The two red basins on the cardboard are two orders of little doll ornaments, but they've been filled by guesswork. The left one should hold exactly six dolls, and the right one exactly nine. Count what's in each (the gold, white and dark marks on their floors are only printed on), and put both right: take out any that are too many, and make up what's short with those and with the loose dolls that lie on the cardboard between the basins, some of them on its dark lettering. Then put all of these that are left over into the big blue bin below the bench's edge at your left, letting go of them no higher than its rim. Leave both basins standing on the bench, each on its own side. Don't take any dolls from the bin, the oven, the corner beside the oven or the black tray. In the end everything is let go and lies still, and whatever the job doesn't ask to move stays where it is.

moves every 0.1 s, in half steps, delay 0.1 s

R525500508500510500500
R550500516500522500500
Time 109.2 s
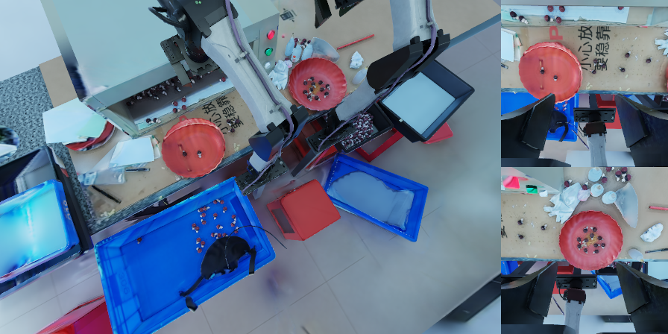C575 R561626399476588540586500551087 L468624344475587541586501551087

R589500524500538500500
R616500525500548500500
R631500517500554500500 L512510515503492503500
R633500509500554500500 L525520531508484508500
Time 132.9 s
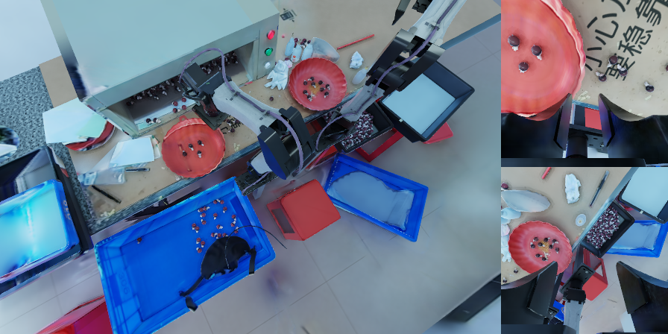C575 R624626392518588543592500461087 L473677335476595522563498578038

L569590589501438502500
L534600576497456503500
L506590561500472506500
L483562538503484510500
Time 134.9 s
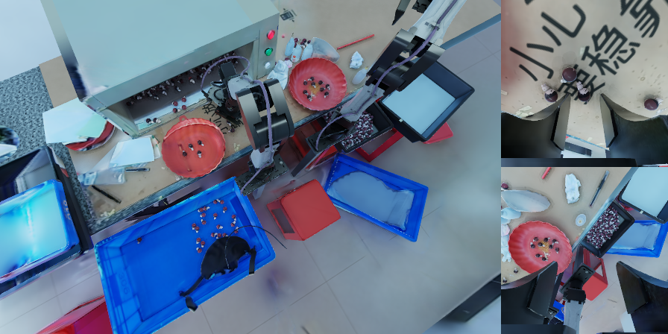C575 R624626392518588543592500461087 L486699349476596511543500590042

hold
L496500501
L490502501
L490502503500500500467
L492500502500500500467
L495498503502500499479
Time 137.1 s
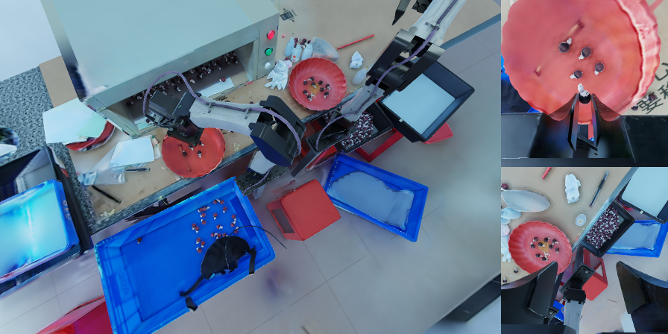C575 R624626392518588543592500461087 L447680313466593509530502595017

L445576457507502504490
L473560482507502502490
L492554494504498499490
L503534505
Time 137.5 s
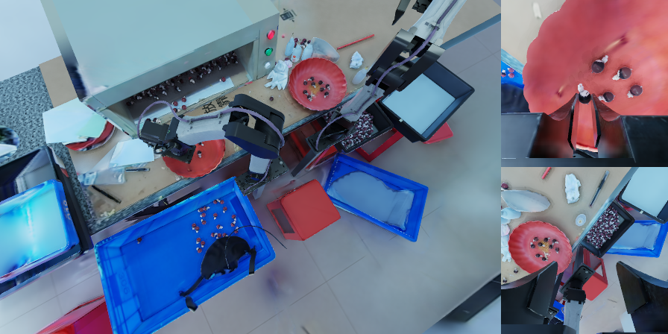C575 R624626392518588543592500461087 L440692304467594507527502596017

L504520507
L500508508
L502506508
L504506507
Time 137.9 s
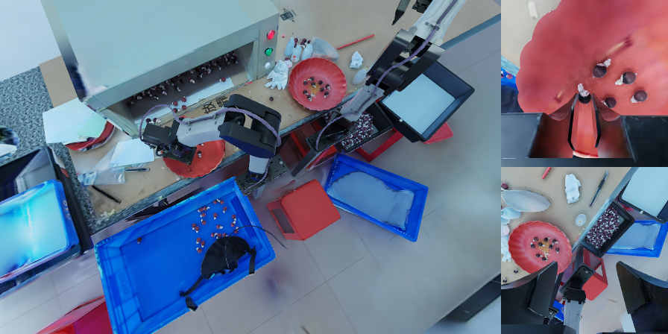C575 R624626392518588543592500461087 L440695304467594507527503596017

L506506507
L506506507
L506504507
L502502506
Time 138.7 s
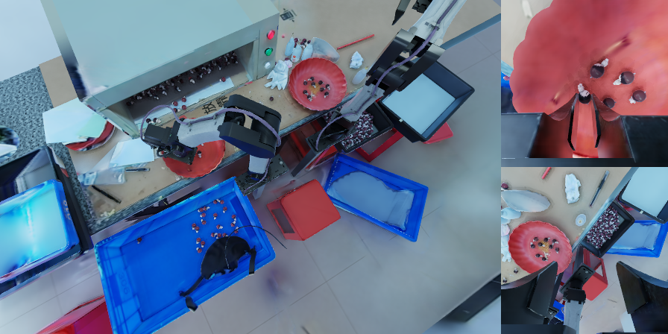C575 R624626392518588543592500461087 L440696304468594508528501596017

hold
L506498498499500498515
L512496497498500494515
L536474495497494490513
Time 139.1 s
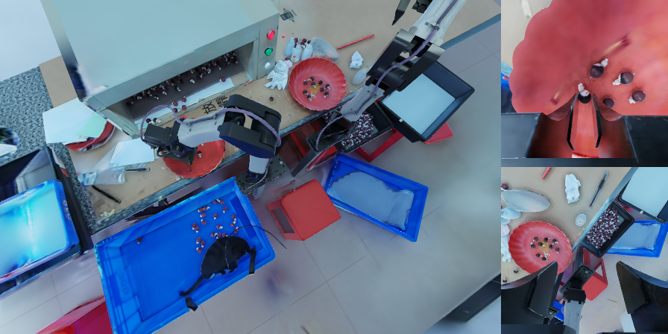C575 R624626392518588543592500461087 L441696304468594509527501596024

L560452491497490488500
L596424504494480491500
L621406518489474497500
L636416545490470503505
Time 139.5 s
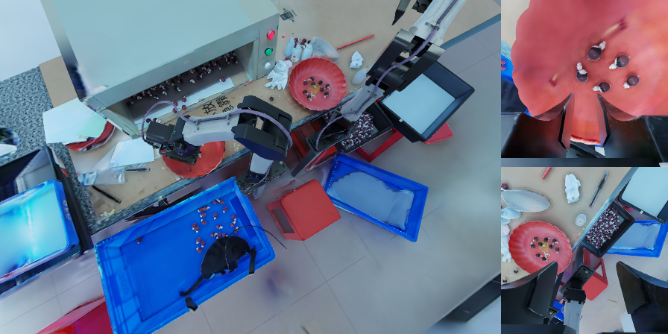C575 R624626392518588543592500461087 L447688305468594508522499598031

L643438557491466504505
L634470576496468507505
L618490593500470515500
L588536605504478515500
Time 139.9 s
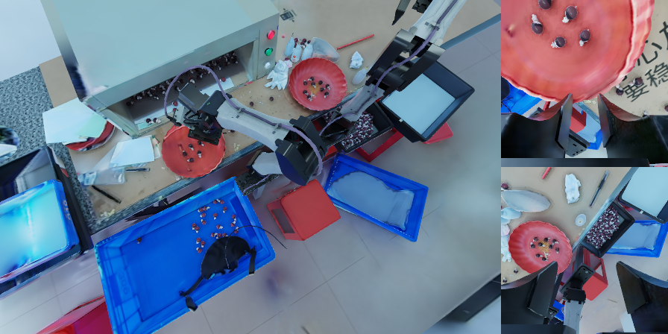C575 R624626392518588543592500461087 L468678322463592509519498598036

L559572613508482516500
L522588577504486514500
L496578555504492514500
L479548528504496515500
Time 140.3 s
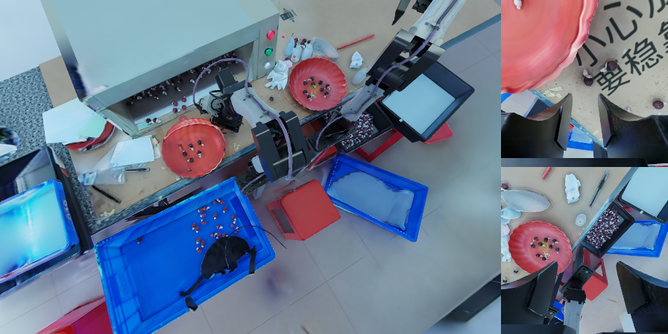C575 R624626392518588543592500461087 L482691336463593507518500598037

L475532515504500514500
L482524503498502509500
L490522494495504503500
L492512494495504503500
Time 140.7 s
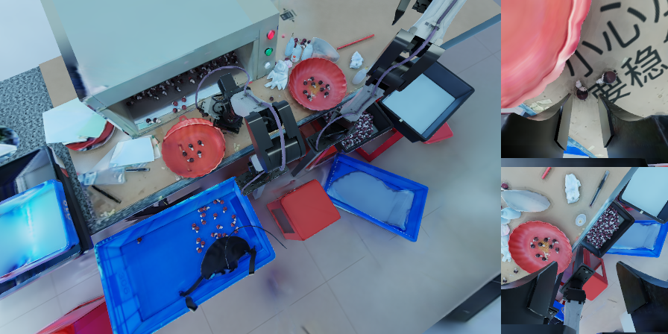C575 R624626392518588543592500461087 L481698339462592508517498599037

L494506493495504503500
L492500494495504503500
L494500493495504503500
L494500493495504503500
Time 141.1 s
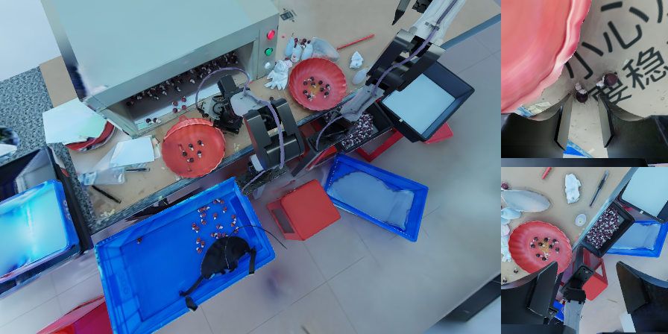C575 R624626392518588543592500461087 L481699339462592508517498599037

L494500493495504503500
L494500493495504503500
L495500495495502503500
L495500495
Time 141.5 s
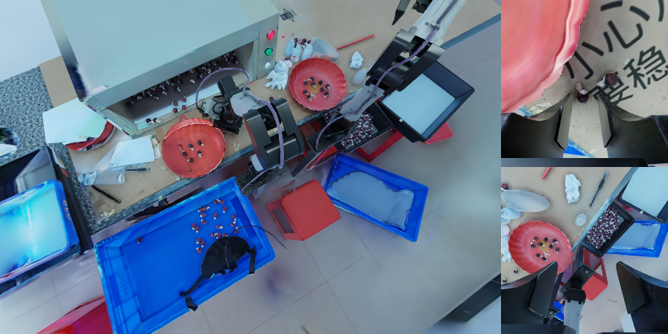C575 R624626392518588543592500461087 L480699338462592508519499598037

L495498497
L496496499
L498496499
hold
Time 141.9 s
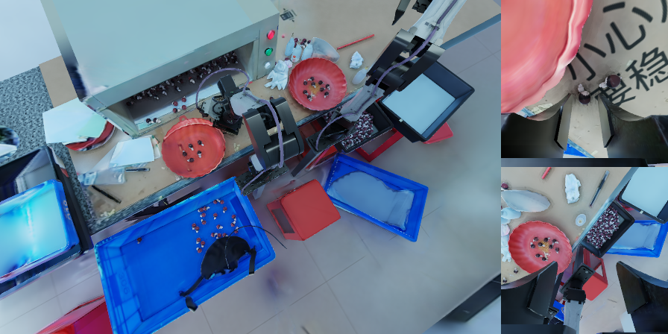C575 R624626392518588543592500461087 L480699338461592507519501598037

hold
hold
hold
L499498504502500499473
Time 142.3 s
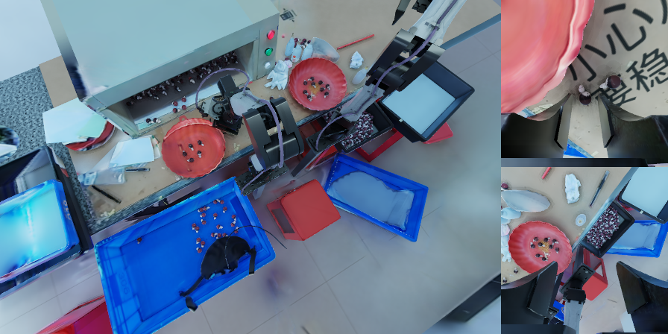C575 R624626392518588543592500461087 L480699338460592506519501598037

L499498504502500499473
L499498504502500499482
L501498504502500499493
L499498504502500499493
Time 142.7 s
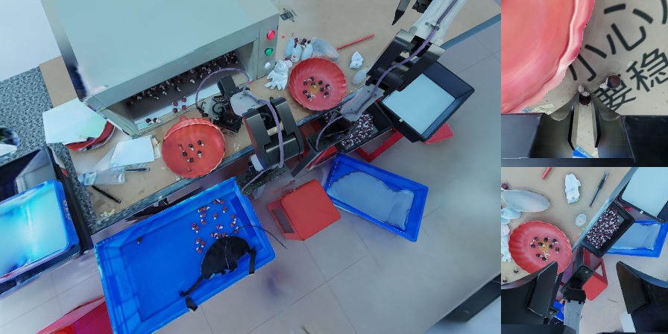C575 R624626392518588543592500461087 L480699338460592506519501598017

L499498504502500499494
L510470489495510495490
L518444475487520489490
L513402472490542486490
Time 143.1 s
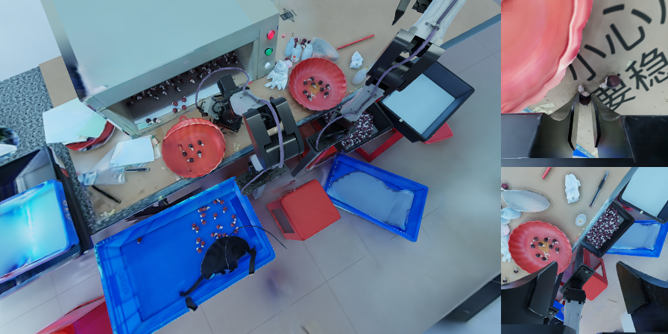C575 R624626392518588543592500461087 L480697338460592506520502598016

L508376469493558483490
L480386464499568488490
L457410462500576492490
L430474454499574498490
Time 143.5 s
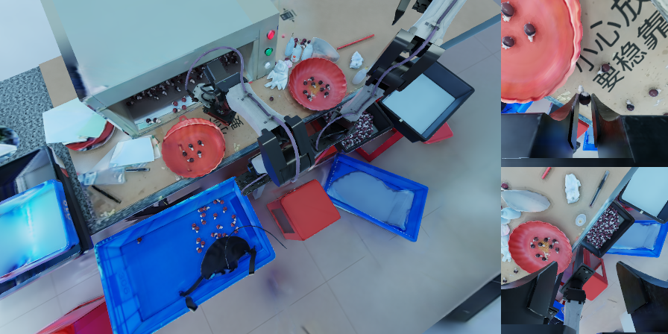C575 R624626392518588543592500461087 L474677336463591516540500592016

L411516461503576503490
L415562460503570503490
L417594460502566501490
L442602468501552498490
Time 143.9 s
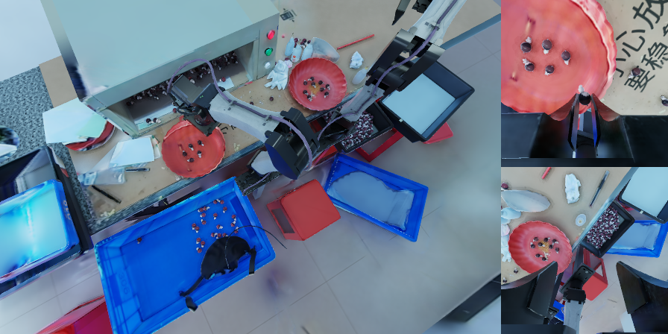C575 R624626392518588543592500461087 L460679325469592522561502580016

L453590477504538499490
L475568492504522501490
L495558495503508497490
L502538501
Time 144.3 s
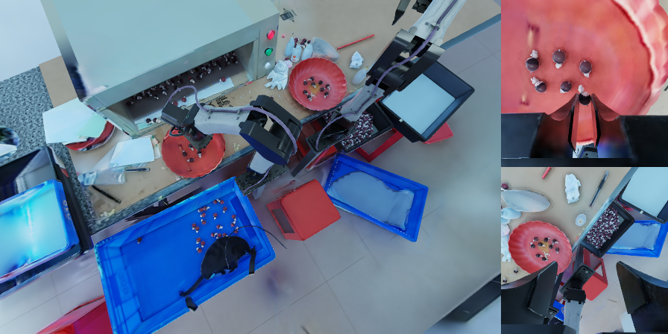C575 R624626392518588543592500461087 L453692318475594522571502571016

L505524505
L503516505
L506514507
L510516506
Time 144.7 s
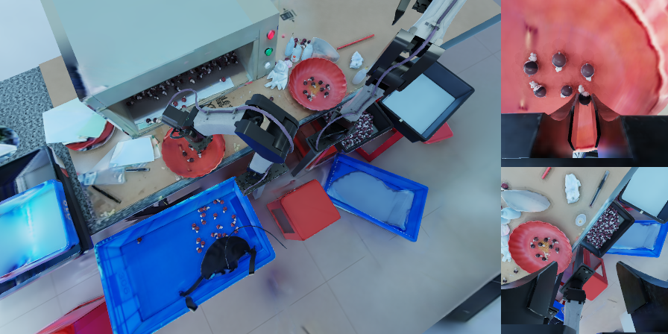C575 R624626392518588543592500461087 L453694318475594522571502571016

L510516506
L509514504
L505508505
L503502503
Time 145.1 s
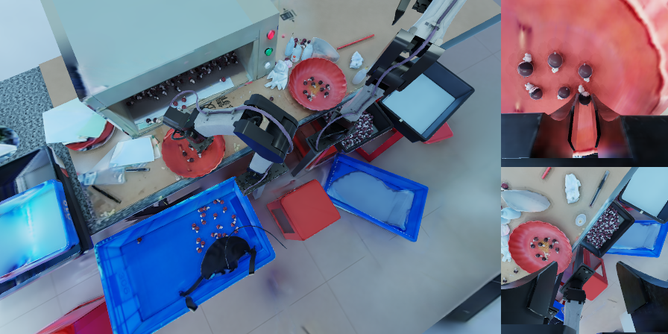C575 R624626392518588543592500461087 L454696318476594523571501570016

hold
hold
hold
hold
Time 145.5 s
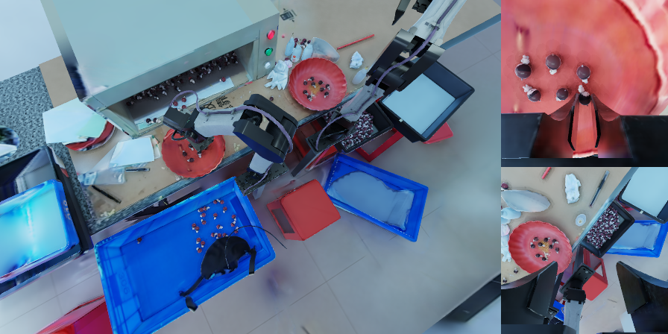C575 R624626392518588543592500461087 L454696318477594525572500570016

L507498496498500499515
L513496495497500495515
L528474488496498493513
L543450484495496489500
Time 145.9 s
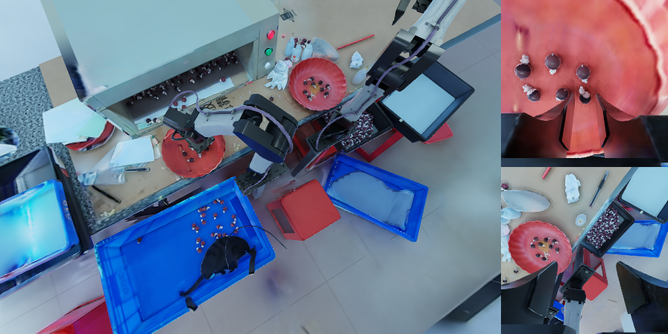C575 R624626392518588543592500461087 L454696318477594524572499570030

L562412500494494493500
L573382518496490501500
L573378564501494510505
L573392590504496514505
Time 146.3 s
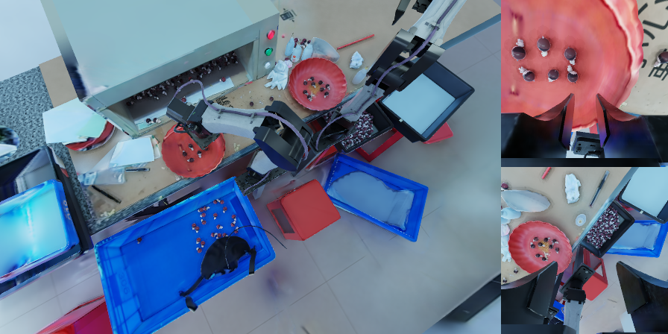C575 R624626392518588543592500461087 L461685321477594526573499569031

L564450626510500514506
L549496648517502516500
L528556623514502513500
L510598594509502510500
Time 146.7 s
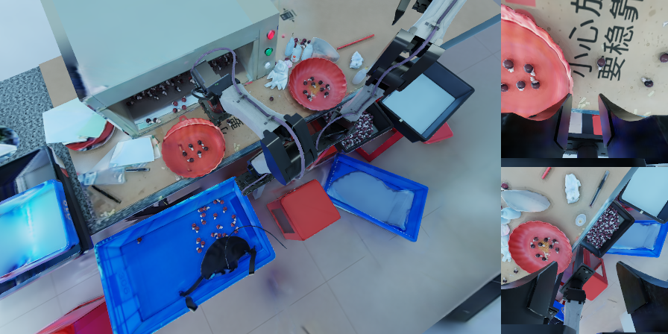C575 R624626392518588543592500461087 L474678342476591534581499559037

L496598549502498508500
L486572533504496509500
L481536532507496511500
L482524525507494511500
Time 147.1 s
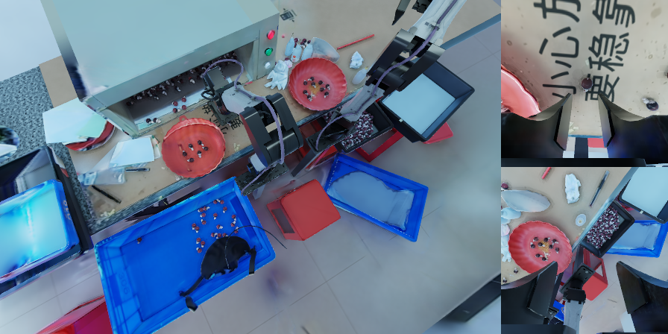C575 R624626392518588543592500461087 L477695347479593532582499557037

L490518517504498507500
L498520507501500502500
L497512505
L497504505
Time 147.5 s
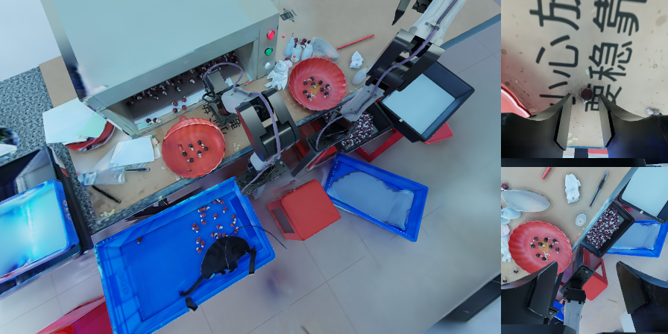C575 R624626392518588543592500461087 L476699348478592533582499557037

L497500505
L497498505
L497498505
L497498503
L497498503
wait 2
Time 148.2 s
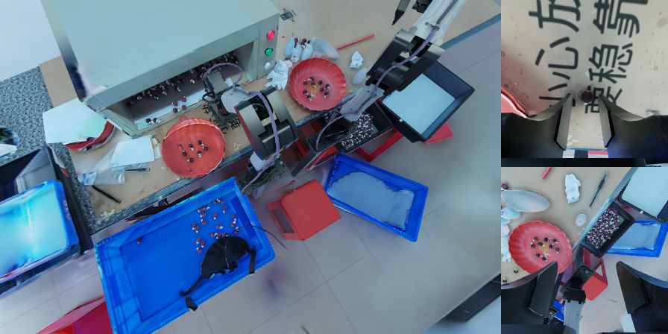C575 R624626392518588543592500461087 L476699349478592533582499557037

hold
L501500502499500502472
L499500502499500502472
L498500501501498502482
L498500501500498500493
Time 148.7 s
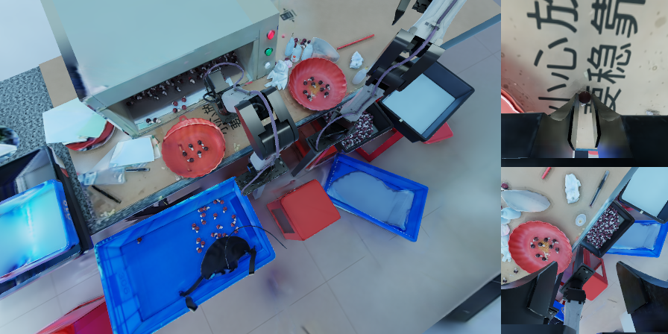C575 R624626392518588543592500461087 L476699349478592533583500556017

L498498501500498500493
L500498500500498500493
L511470480493500496490
L525442462487500491490
L522400434489500490490
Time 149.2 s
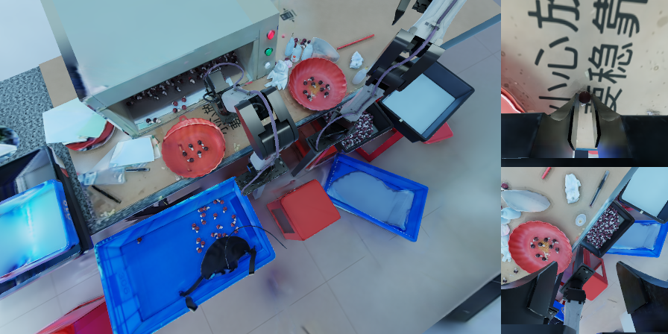C575 R624626392518588543592500461087 L476699348478593531583501556017

L513368416494500493490
L493378388498496494490
L481400366500494494490
L471436352498490492490
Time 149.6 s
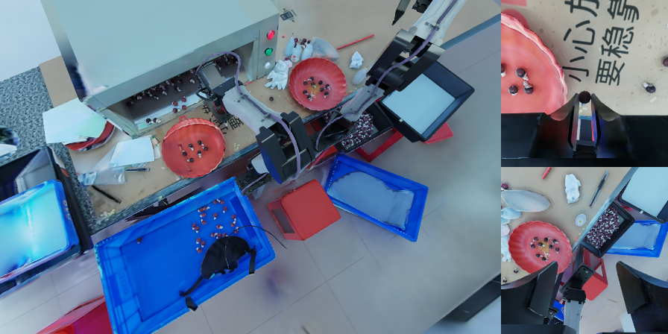C575 R624626392518588543592500461087 L473680338474591532579501562017

L466454354501490496490
L452472356501486498490
L442484358504482501490
L427496358504478507490
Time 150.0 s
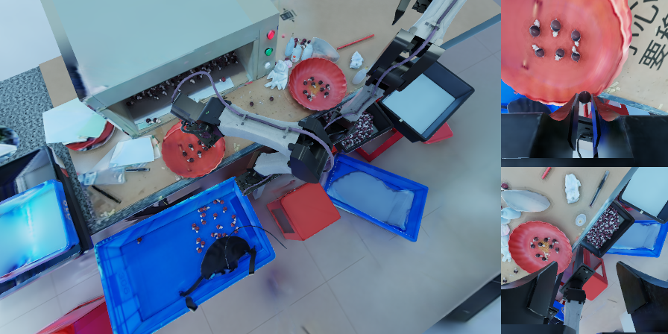C575 R624626392518588543592500461087 L463674312468592524564502577017

L413506359505476511490
L407518359504472514490
L396520358503468518490
L396528356501466520490
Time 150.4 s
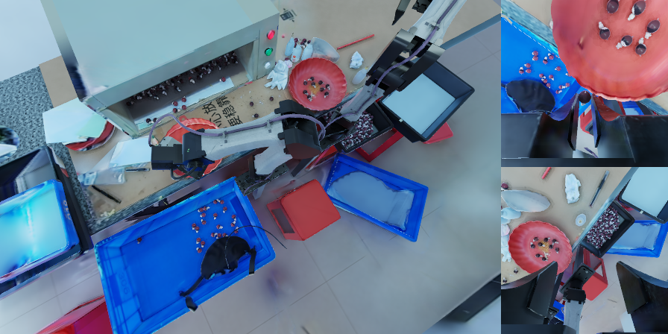C575 R624626392518588543592500461087 L453679285465593515542501591017

L397534353499462519490
L404548354500458516490
L406556355500454516490
L413570357498450515490
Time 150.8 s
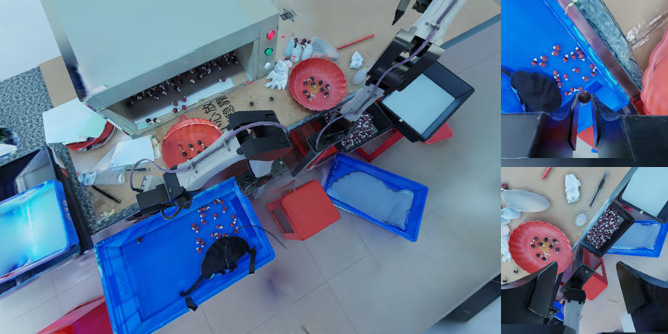C575 R624626392518588543592500461087 L441689262462592505518502598017

L417578358495446514490
L422590361493448512490
L425598365492448510490
L430608376492454510490
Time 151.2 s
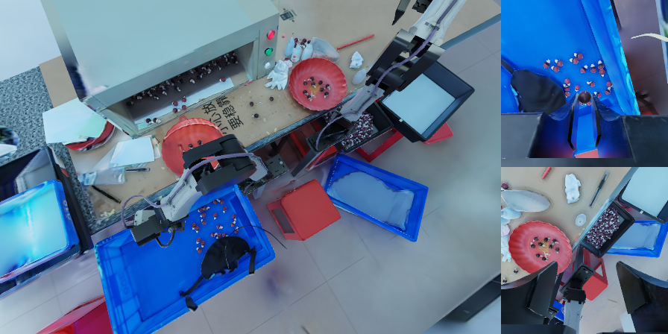C575 R624626392518588543592500461087 L431706242462592495492502600017

L435616387494456510490
L446626407496462509490
L454632421498466507490
L468626442499476504490
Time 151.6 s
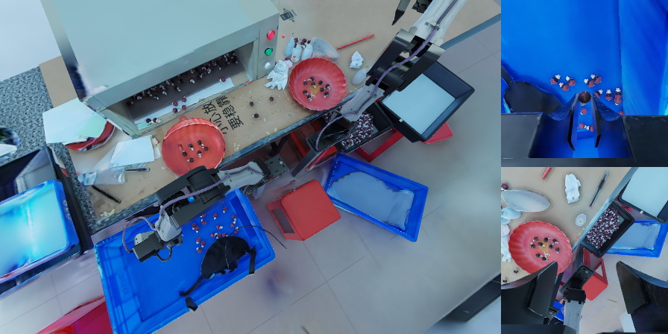C575 R624626392518588543592500461087 L424729228464592487472503596017

L476618457501482502490
L481594476502494501490
L482576486503502503490
L487542491503504503490
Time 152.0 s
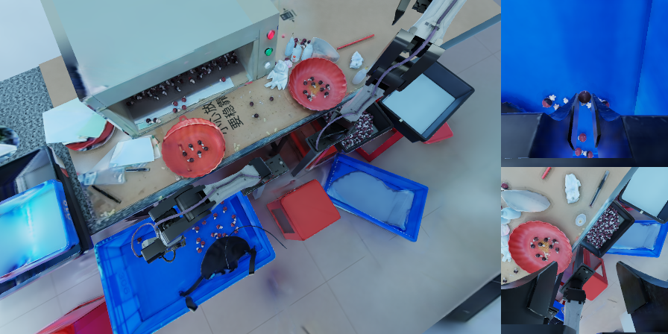C575 R624626392518588543592500461087 L421749224467593486465502594017

L490518492502504506490
L490504492502502506490
L490500492502502506490
L493502496
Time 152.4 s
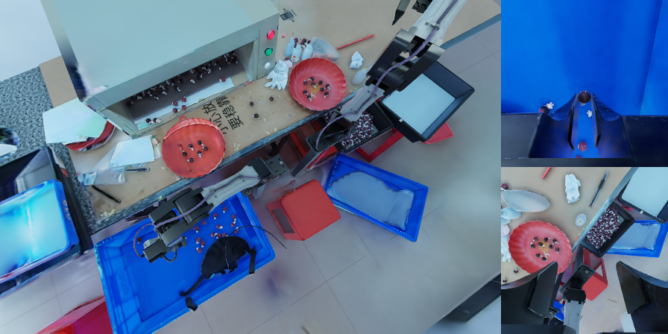C575 R624626392518588543592500461087 L420752224467593486465502594017

L495502495
L495502497
L499504498
L502506499
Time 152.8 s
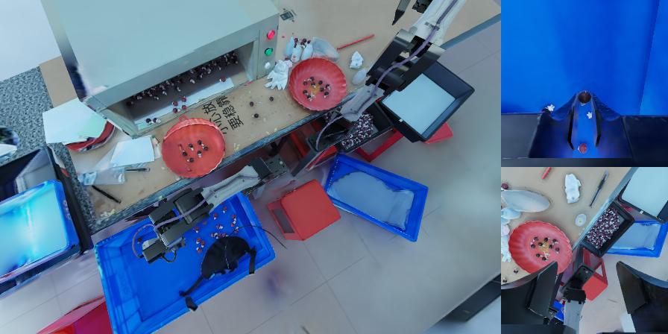C575 R624626392518588543592500461087 L419752223465593486466501594017

L502504501
hold
hold
hold
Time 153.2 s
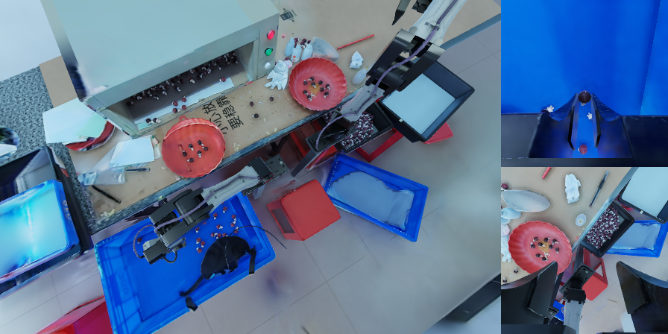C575 R624626392518588543592500461087 L419753223465593487466500594017

L505498503501502498515
L508496506503500495515
L521462517506502492513
L536428528509502487500
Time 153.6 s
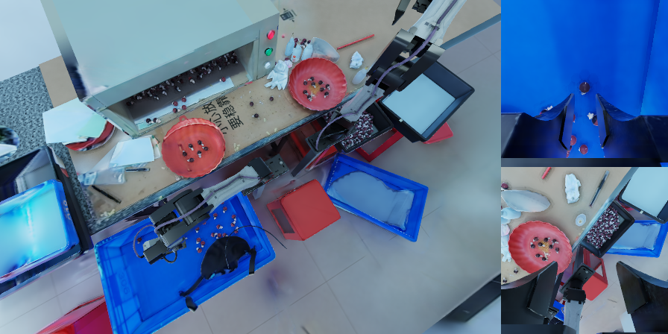C575 R624626392518588543592500461087 L420753223465593488467500594030

L541372537509508487500
L535322538508514490500
L528296544505520495500
L537300563505524497500
